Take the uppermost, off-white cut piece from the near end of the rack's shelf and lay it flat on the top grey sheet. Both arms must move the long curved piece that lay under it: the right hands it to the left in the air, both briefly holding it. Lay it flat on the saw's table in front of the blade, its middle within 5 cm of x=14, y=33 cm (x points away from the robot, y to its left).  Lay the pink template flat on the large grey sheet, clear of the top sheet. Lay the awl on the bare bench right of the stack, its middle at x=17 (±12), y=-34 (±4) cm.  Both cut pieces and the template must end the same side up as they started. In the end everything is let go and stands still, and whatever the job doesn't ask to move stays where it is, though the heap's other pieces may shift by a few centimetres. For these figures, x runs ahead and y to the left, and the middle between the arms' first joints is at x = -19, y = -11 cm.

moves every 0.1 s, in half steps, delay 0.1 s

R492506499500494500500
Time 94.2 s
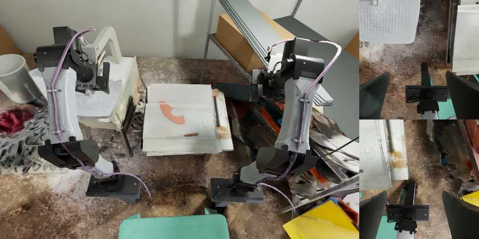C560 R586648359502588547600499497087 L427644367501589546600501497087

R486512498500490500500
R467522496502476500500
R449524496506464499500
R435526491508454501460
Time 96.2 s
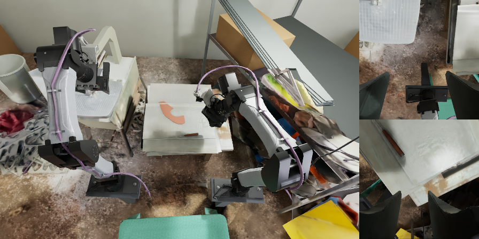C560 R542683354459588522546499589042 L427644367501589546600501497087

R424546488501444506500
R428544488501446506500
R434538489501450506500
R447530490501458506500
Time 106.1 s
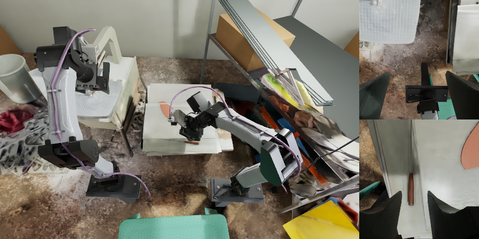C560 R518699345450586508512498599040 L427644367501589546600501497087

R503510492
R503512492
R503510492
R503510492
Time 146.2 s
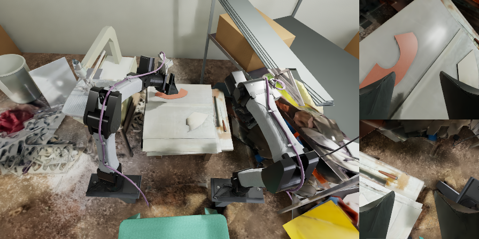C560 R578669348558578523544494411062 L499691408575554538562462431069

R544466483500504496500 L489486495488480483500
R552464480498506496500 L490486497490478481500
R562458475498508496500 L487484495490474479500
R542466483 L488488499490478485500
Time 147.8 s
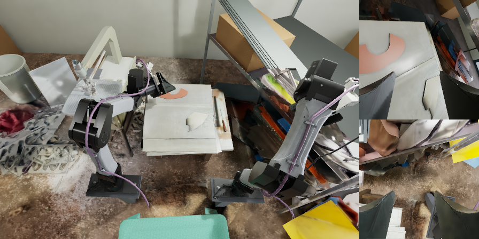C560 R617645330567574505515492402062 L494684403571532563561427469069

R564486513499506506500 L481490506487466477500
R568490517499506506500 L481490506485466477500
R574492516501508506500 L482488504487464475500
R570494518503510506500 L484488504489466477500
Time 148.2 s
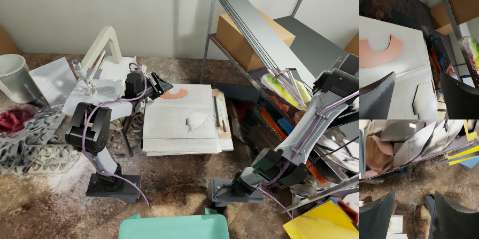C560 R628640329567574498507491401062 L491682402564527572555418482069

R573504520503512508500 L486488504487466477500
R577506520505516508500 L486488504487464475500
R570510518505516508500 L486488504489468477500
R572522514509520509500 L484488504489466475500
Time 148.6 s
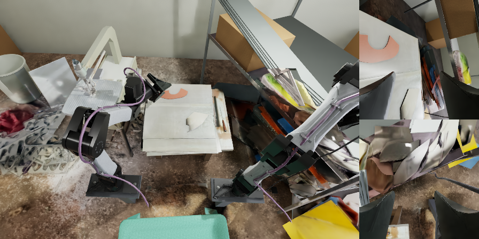C560 R641638329566574492497492400062 L490680401557524579546411494069

R576532512513526511500 L482488504489462473500
R562532511513524509500 L486490504491466477500
R553548510515528512500 L482486504489464475500
R551558506520534514500 L478486502489460471500
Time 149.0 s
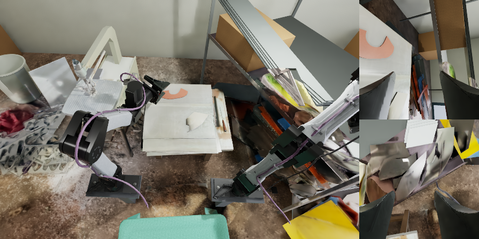C560 R651641328563576486484495401062 L489678399548522585535406505069

R545576503522542518500 L476484501486456467500
R533590508523544522500 L474486501484452466500
R518574516518530518500 L476492505489462475500
R510578517514528521500 L476494505491464477500
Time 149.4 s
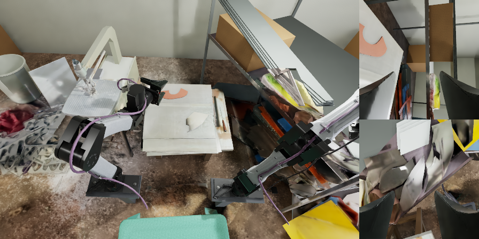C560 R657648326555581480464501407062 L488674398536521591518403515069

R504578516513526523500 L476498503490466479500
R503582512513528525500 L478496500490466479500
R501570512508520521500 L480496504494474485500
R499566512508518521500 L482498504494474485500
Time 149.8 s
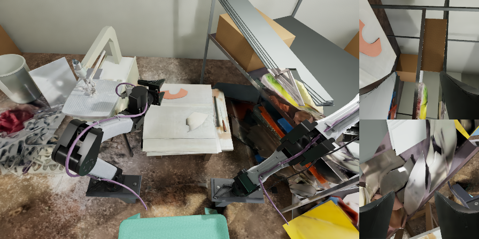C560 R657655326547586478453503412062 L486673397527522594505402521069

R495560513508518521500 L484502502492476487500
R495562509507518523500 L486500500492478487500
R497560510506516521500 L486496502495478489500
R497558510506514521500 L486496504497480490500
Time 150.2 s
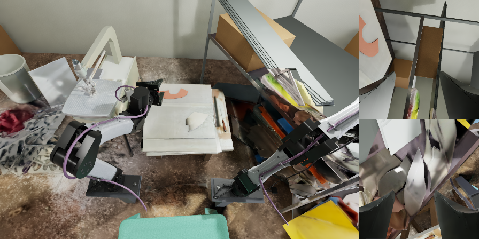C560 R657659326540589477445503416062 L485672396520524595496403525069

R497552510504510518500 L489496505499484492500
R497552510504510518500 L489494505499484494500
R497552510504510520500 L490494503497484492500
R497550508504510520500 L492494503497484494500
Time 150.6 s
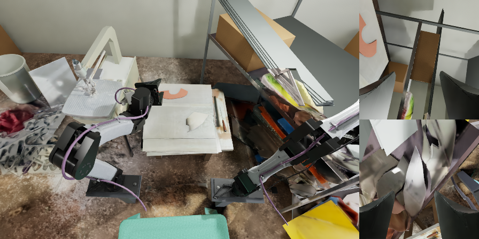C560 R656661326536590477441503419062 L484672396516525596490404526069

R499546510502508518500 L492490505500488496500
R499540512502506514500 L495488507502490498500
R499536512501504512500 L497488508504492500500
R499532512501504510500 L497490508502494500500
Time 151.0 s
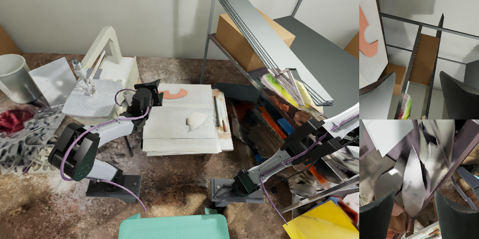C560 R656663325532592477439501421062 L483672396513526596487405528069

R499532512501502510500 L499490506502494500500
R499532512501502510500 L499490508
R499530510501502510500 L501490506
R501522508501500508500 L501494506
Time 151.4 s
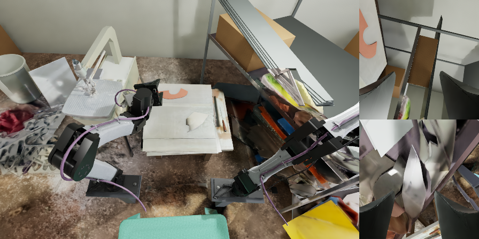C560 R656665326530593476438500422062 L483672396511525596486405527069

R501510506 L502500504
hold
L502504502
L502506502
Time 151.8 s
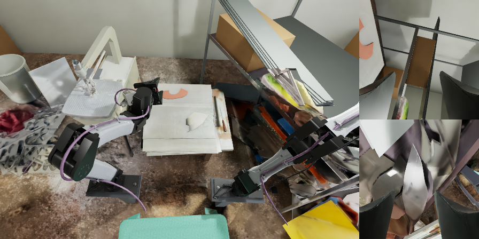C560 R656668327527593477438499422062 L482670396510524596485404526069

L502506500
L502506500
L502506500
L502506500
L500504500
hold
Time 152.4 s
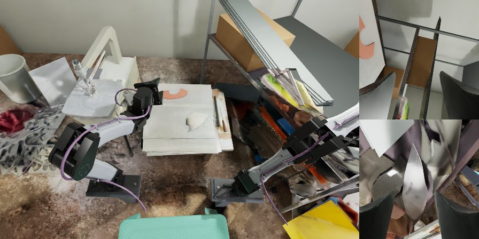C560 R656668327527593477438499422062 L483671397510525596486405526069

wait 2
R500504500
R500508500500502500500
R500522500496504502500
R498534498495506507500
R500540498495506507500
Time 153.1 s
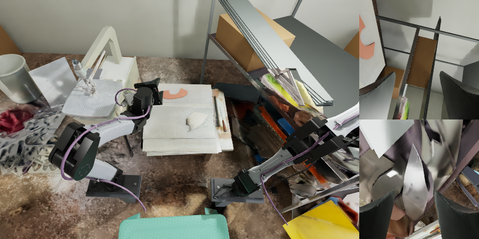C560 R656669327526594476437498422062 L483671397510525596486405526069

R502542498495506507500
R500538496495506507500
R500532496494506505500
R500524496496506502500
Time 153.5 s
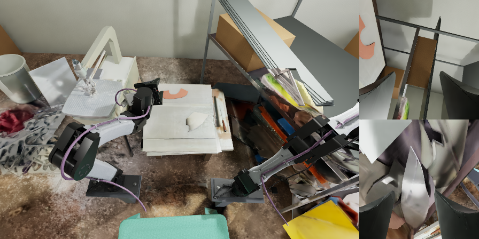C560 R656674327522594474436494424062 L483671397510525596486405526069

R500518496496504502500
R500514496
R502510496
R500510496
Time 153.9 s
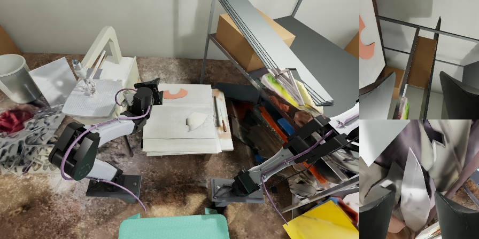C560 R656676327521594474435493425062 L483671397510525596486405526069

R500508496
R499508494
R500506496
R500506496
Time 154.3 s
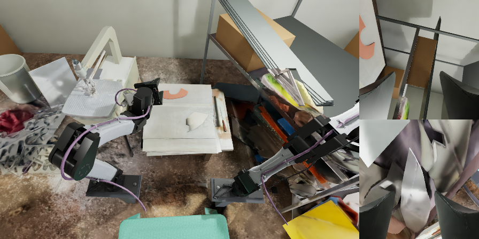C560 R656676327520594473435493425062 L483671397510525596486405526069

R500506496
R500506496496502500460
R500506496496500500460
R502506500500500500460
R502504500500500500460
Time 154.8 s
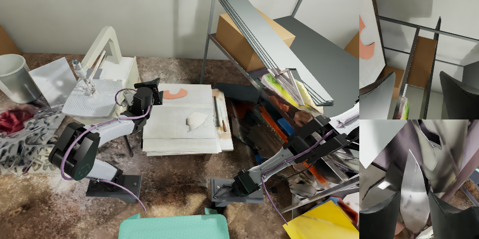C560 R656676326520594472434492425043 L483671397510525596486405526069

R502504500500500500460
R502506500500500500460
R502500500
R500494500500500498490
R502476502501500494490
R502458500505500489490
R502448500505500487490
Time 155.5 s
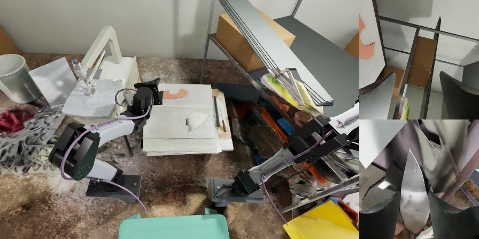C560 R656676326520594472434492425043 L483671397510525596486405526069

R502436502506500483490
R504440504508500483490
R504448504506500485490
R502452502507498487490
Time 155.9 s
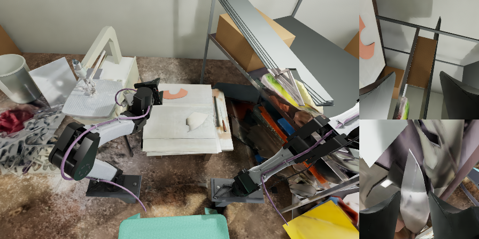C560 R656674326522594472433494426043 L483671397510525596486405526069

R502454502507498487490
R500456502507498487490
R498456502505498489490
R500460502505498489490
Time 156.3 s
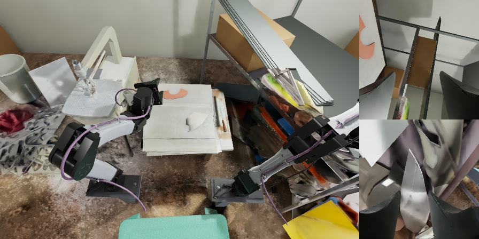C560 R657673326523593473433495426043 L483671397510525596486405526069

R500470502505498491490
R498486500
hold
hold
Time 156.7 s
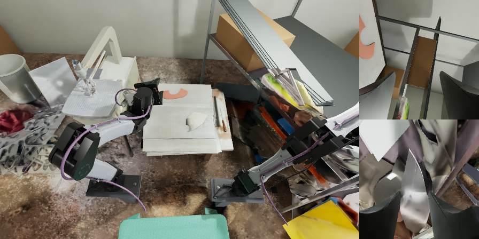C560 R656668326527593475433500426043 L483671397510525596486405526069

R500504502
hold
hold
R500504502
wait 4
R498496502498496498490
R496486504498490496490
R491466505497478490490
R487448506494470483490
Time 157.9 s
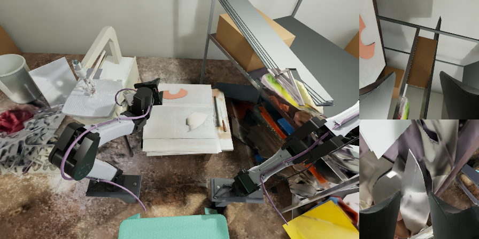C560 R656668327528593475436499423043 L483671396510525596486405526069

R481426506493462477490
R474416505493456475490
R468418506491454477490
R463422510492452479490
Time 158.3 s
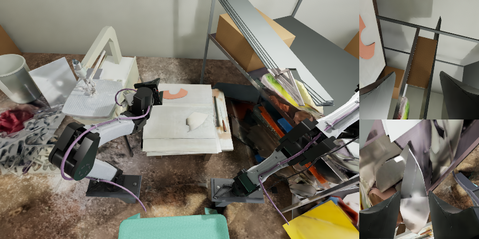C560 R652658329541589482453504412043 L483671396510525596486405526069

R449432514492456481490
R437442515494458483490
R447458508496470486490
R440476501499476490490
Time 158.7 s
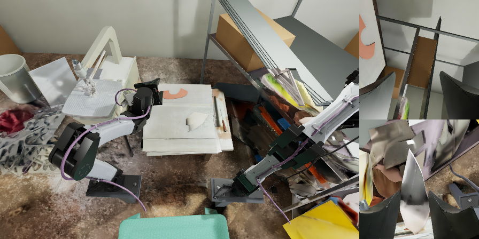C560 R643647333554584493476507403043 L483671396510525596486405526069

R432494502500480496490
R434502503500482498490
R430504504506486497490
R426508504510488499490
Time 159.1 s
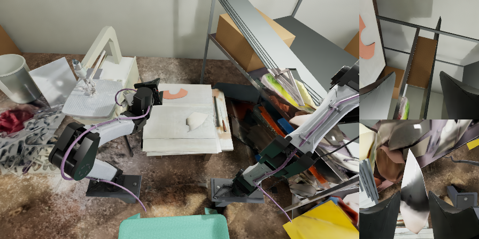C560 R632643334558582502489510401043 L483671396510525596486405526069

R430512504510490501490
R429514510516494500490
R425522516518494502490
R432524518517496504490
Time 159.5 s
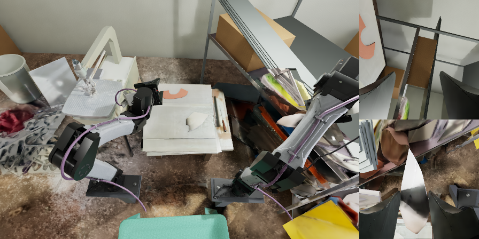C560 R619643335559580512499516401043 L483671396510525596486405526069

R432524522519500506490
R431528528521500506490
R437528527519502504490
R441528527519506504490
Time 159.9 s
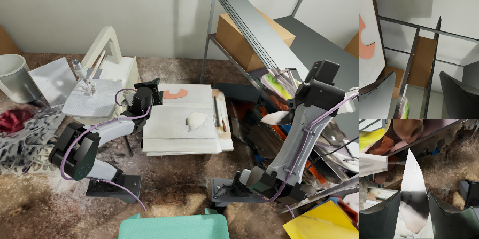C560 R606645339556579525506526404043 L483671396510525596486405526069

R441528531521506504490
R441532533521508504490
R440532537521508504490
R442532539522510502490
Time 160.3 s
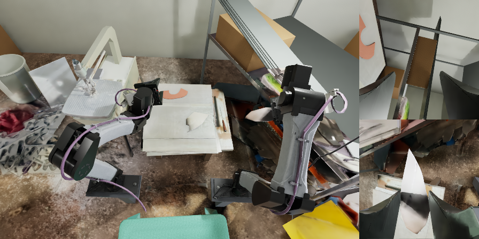C560 R594647344553576537511537408043 L483671396510525596486405526069

R442532541522510502490
R469526526516514500490
R469526528516514500490
R462528534520510500490
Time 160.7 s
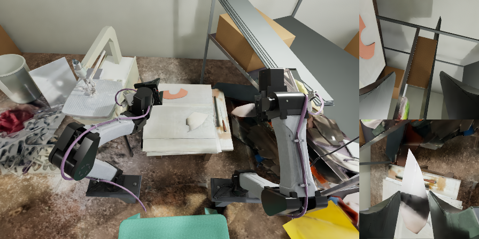C560 R583650351551573546513547412043 L483671396510525596486405526069

R446534542522508502490
R469528528514510500490
R469528530514510500490
R462530538516508498490
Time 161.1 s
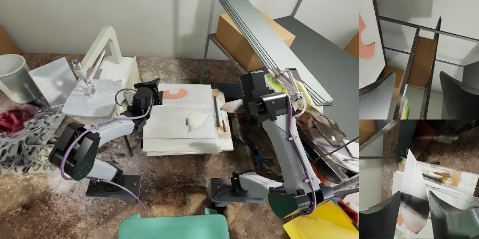C560 R573652357548568555513556418043 L483671396510525596486405526069

R447540546518506498490
R467536532512508497490
R469536532512508497490
R462532538516506496490
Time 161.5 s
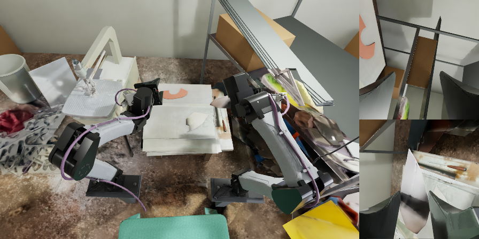C560 R564655363546563562514564424043 L483671396510525596486405526069

R449538546518504496490
R469538532509506495490
R471536531509506495490
R462534538516504496490
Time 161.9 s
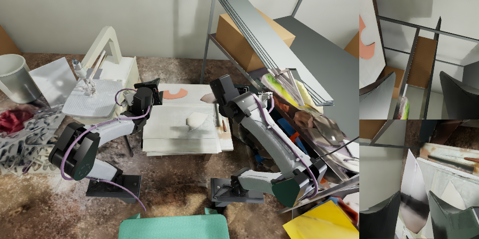C560 R555657370544558569514571431043 L483671396510525596486405526069

R449540544515502494490
R471544527507504491490
R471540527509504493490
R464536536513502494490
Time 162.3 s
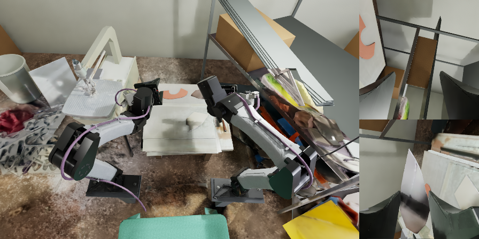C560 R545659377541551575514578439043 L483671396510525596486405526069

R448542542513500494490
R471546525505502489490
R471546525505502489490
R462538534511502491490
